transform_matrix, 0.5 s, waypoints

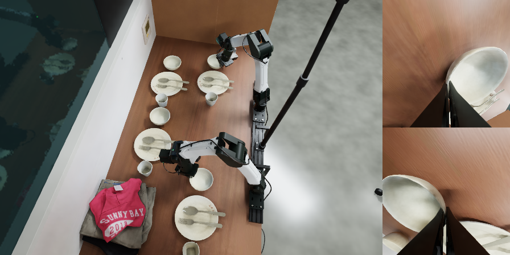R 255 -547 39, 18 -17 -97, -70 68 -24, 7. L 331 237 42, -24 6 -97, -94 24 25, 6. Camera 255 695 1252, 8 -52 -85, -99 -16 0
right matrix: -0.696 -0.696 0.176 0.255 -0.718 0.675 -0.169 -0.547 -0.001 -0.244 -0.970 0.039; gripper: 0.007
left matrix: -0.250 -0.938 -0.239 0.331 -0.968 0.242 0.062 0.237 0.000 0.247 -0.969 0.042; gripper: 0.006

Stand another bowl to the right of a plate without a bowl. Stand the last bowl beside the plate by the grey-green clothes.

right matrix: -0.697 -0.691 0.192 0.258 -0.717 0.672 -0.185 -0.549 -0.001 -0.267 -0.964 0.051; gripper: 0.028
left matrix: -0.250 -0.941 -0.227 0.335 -0.968 0.242 0.062 0.236 -0.003 0.235 -0.972 0.048; gripper: 0.028
